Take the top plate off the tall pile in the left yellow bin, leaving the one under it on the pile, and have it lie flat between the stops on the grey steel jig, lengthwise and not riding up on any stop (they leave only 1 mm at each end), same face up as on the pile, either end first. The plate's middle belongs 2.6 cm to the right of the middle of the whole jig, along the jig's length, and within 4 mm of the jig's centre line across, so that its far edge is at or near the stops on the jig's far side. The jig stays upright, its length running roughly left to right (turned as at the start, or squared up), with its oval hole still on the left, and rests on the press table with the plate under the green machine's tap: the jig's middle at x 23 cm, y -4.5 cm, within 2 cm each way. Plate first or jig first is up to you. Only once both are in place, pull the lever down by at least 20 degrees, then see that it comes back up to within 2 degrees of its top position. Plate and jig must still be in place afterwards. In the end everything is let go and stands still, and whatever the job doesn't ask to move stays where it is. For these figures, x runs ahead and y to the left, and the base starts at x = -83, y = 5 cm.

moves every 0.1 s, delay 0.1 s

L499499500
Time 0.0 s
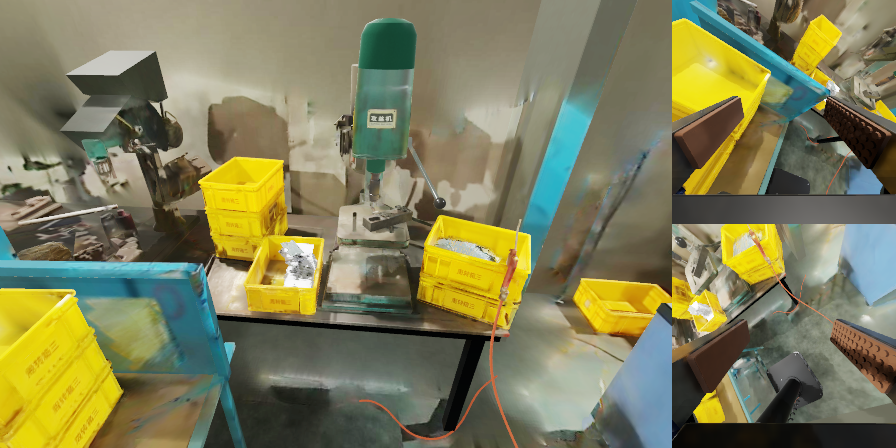C530 R626571310498584555577536448075 L367569332499563578587462532076 E500530

L498498501500499500500
L496496502501497500500
L493494503501496500500
L491491505501495499500
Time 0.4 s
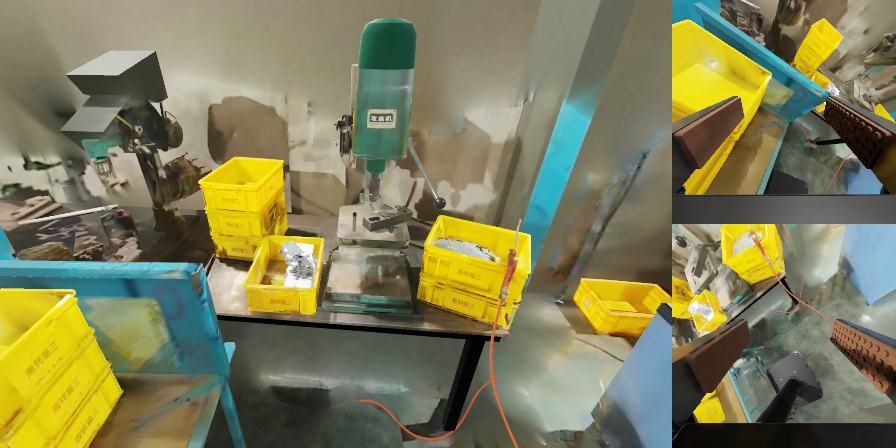C530 R626571310498584555577536448075 L366568332497562578585460534076 E500530

L490490505501494498500
L490488506502494498500
L490485508502493498500
L491483510502493498500
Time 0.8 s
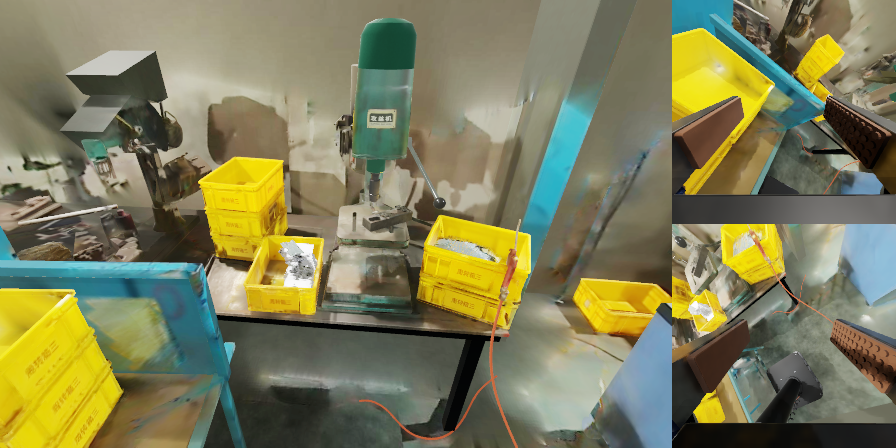C530 R626571310498584555577536448075 L362562335493560580579455541076 E500530

L493482511502493498500
L496481513503493497500
L499481514503494496500
L503481516503495495500
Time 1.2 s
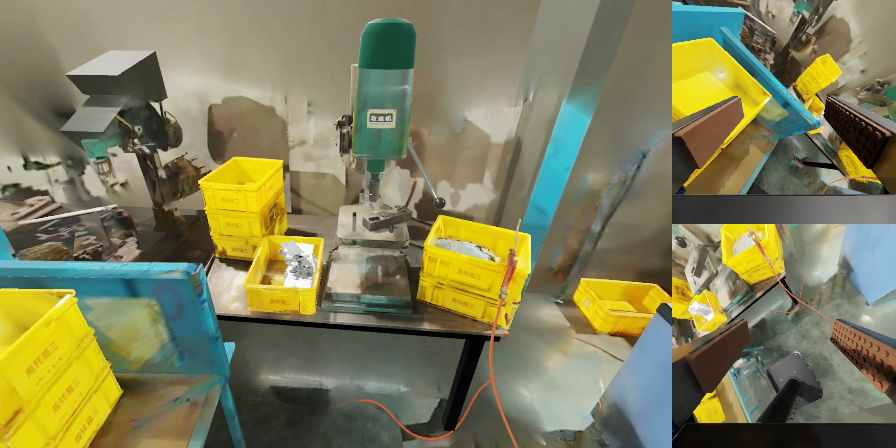C530 R626571310498584555577536448075 L359554341487557582571448547076 E500530

L507482519503495494500
L512485520502495493500
L518486522501496493500
L523490523500497492500
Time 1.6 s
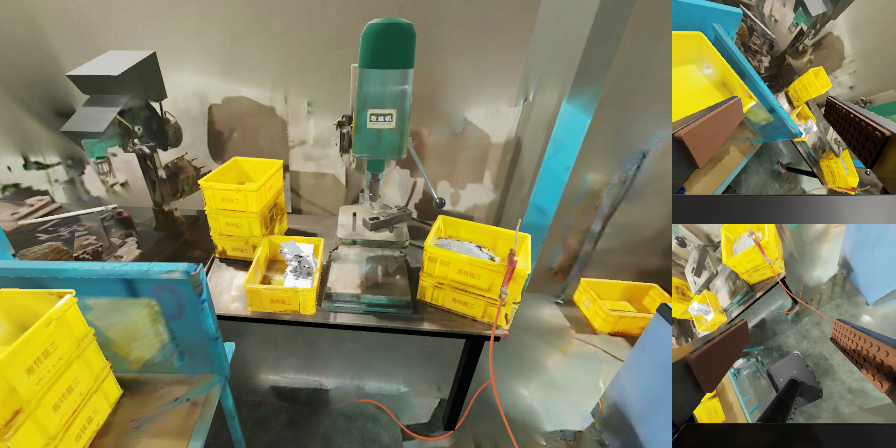C530 R626571310498584555577536448075 L363546350487554583560437550076 E500530

L528494524500498491500
L534499525499498490500
L539505525497498488500
L543511525496499487500
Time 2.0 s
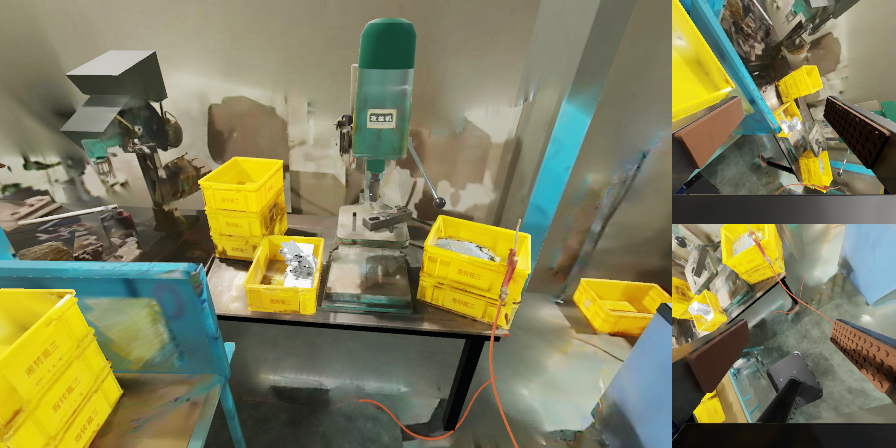C530 R626571310498584555577536448075 L377543361493556583545428552076 E500530

L547517523495499486500
L550523521493498485500
L553527518492498485500
L554533514490498485500
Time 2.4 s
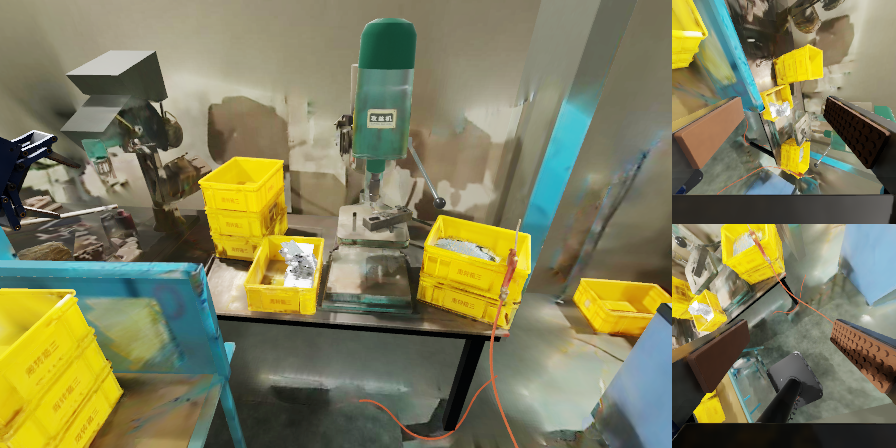C530 R626571310498584555577536448075 L397550371505562578525423559076 E500530

L556538510488498484500
L556541506487497484500
L554543502487496484500
L554545498486495484500
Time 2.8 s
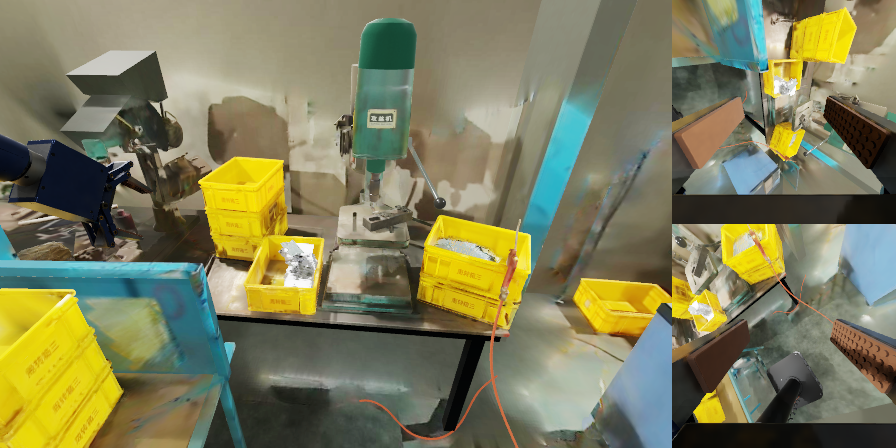C530 R626571310498584555577536448075 L422565375519571568501431572076 E500530

L552546494485494485500
L550545490485494486500
L548544487485494486500
L545543484484494487500
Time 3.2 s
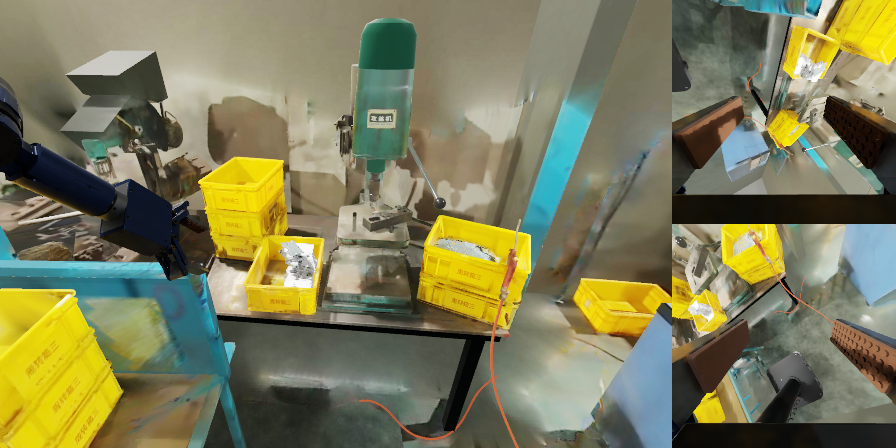C530 R626571310498584555577536448075 L444583373532578554478451584076 E500530

L542541482484494489500
L539538481485494490500
L535533481487494491500
L530529482488494492500
